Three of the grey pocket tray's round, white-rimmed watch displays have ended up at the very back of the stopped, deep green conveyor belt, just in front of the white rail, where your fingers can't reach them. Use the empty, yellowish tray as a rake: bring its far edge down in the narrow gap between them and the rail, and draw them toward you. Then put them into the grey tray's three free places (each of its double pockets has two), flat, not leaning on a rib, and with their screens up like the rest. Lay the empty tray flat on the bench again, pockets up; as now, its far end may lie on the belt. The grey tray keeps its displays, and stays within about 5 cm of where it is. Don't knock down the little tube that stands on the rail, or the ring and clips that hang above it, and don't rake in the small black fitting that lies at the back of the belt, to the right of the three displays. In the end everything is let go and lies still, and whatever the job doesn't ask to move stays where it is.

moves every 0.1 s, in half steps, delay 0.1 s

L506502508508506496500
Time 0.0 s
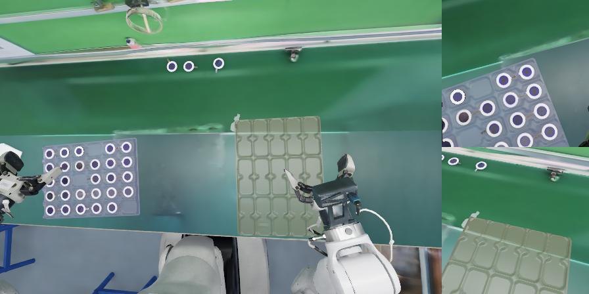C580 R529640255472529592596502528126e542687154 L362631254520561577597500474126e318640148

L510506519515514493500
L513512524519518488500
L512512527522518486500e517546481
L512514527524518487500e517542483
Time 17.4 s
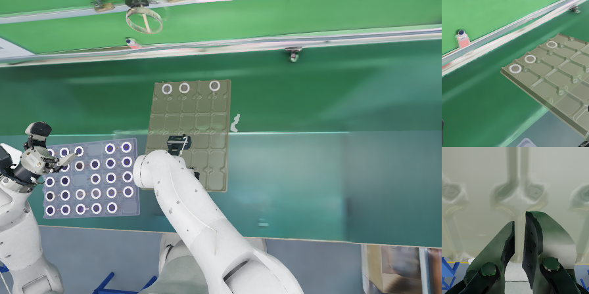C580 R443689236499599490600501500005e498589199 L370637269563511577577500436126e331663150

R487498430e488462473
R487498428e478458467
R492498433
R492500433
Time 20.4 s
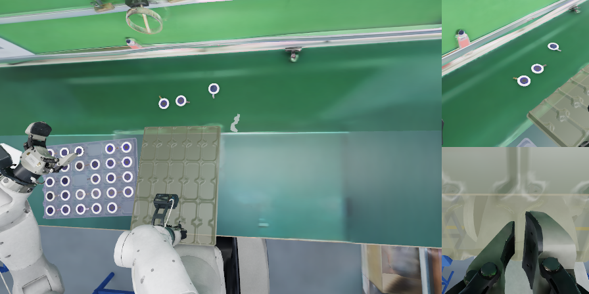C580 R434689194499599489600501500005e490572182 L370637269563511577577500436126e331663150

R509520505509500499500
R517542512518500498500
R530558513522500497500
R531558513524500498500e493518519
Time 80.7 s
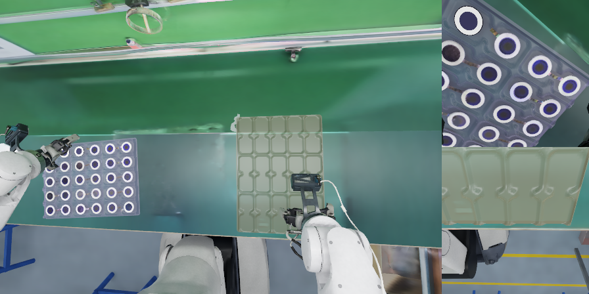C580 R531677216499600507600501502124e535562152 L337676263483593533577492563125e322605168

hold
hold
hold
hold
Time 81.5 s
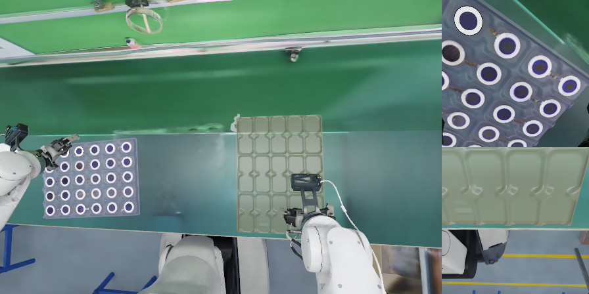C580 R531677216499600507600501502124e535562152 L337676263483593533577492563125e322605168

done
